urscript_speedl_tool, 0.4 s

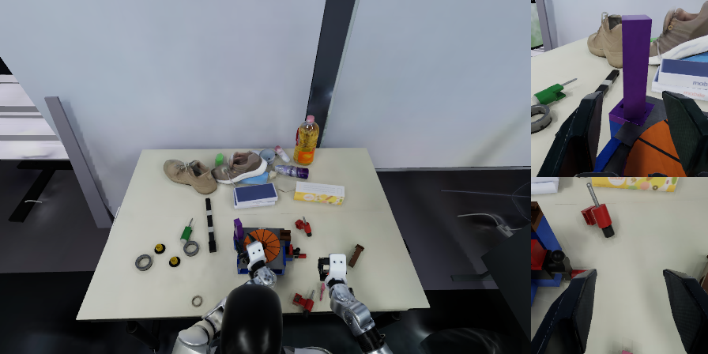R 235 859 384, -3 45 89, 100 0 3, 47. L -49 855 459, -50 1 87, 87 2 49, 43. Camera 987, 2 75 66, 100 -3 0

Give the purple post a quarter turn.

speedl(in_tool([0.000, 0.000, 0.000, 0.00, 0.00, 0.00]), a=5) # right
rq_move(110) # right
speedl(in_tool([0.004, -0.003, 0.012, -0.10, 0.03, -0.04]), a=5) # left
rq_move(130) # left
